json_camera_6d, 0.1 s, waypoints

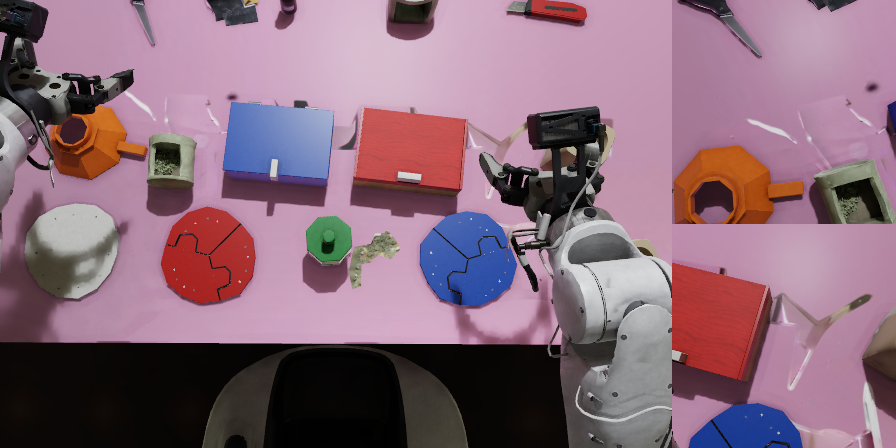R 247 -97 741, -11 -71 70, 99 -13 3, 120. L -324 -211 748, 25 -67 70, 95 29 -7, 120. Camera 925, 0 -17 -98
{"right": {"position": [0.247, -0.097, 0.741], "rotation": [-0.069, -0.695, -0.715, 0.991, -0.128, 0.029], "gripper": 0.120}, "left": {"position": [-0.324, -0.211, 0.748], "rotation": [0.155, -0.688, -0.709, 0.955, 0.289, -0.071], "gripper": 0.120}}

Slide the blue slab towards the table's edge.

{"right": {"position": [0.245, -0.092, 0.745], "rotation": [-0.094, -0.702, -0.706, 0.985, -0.168, 0.036], "gripper": 0.114}, "left": {"position": [-0.319, -0.200, 0.751], "rotation": [0.155, -0.688, -0.709, 0.955, 0.289, -0.071], "gripper": 0.113}}
